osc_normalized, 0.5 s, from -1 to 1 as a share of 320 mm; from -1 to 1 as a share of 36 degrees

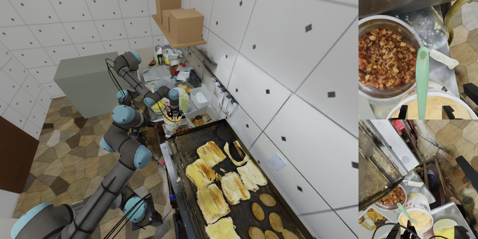R 187 -146 550, 26 42 -87, -85 53 0, 65. L 422 90 251, 2 7 -100, -97 22 0, 44. Camera 203 -687 1232, 20 59 -78, 95 -32 0

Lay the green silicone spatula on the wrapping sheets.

[0.000, 0.000, 0.000, 0.000, 0.000, 0.000, -0.49, -0.002, -0.027, -0.065, 0.000, 0.000, 0.000, 0.00]
